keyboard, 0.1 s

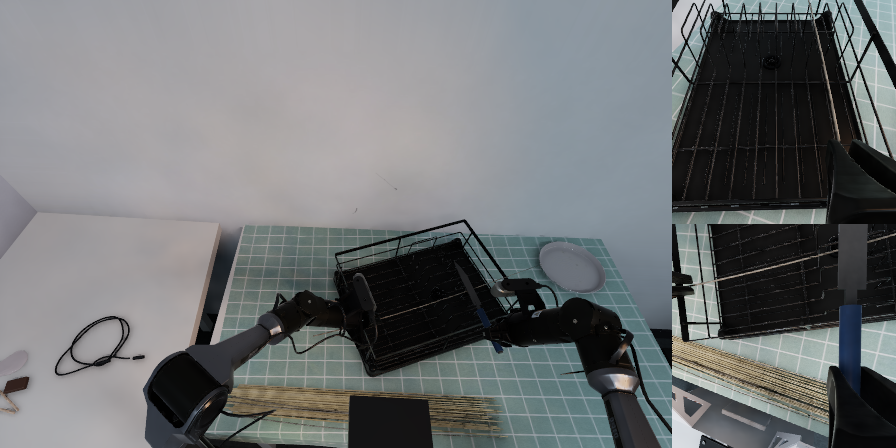R 328 705 284, -28 92 28, 95 24 17, 15. L 91 779 349, 74 64 21, 27 0 -96, 7. Camera 925, 0 77 63, 100 0 0

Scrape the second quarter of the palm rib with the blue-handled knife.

R> x15 L> z8
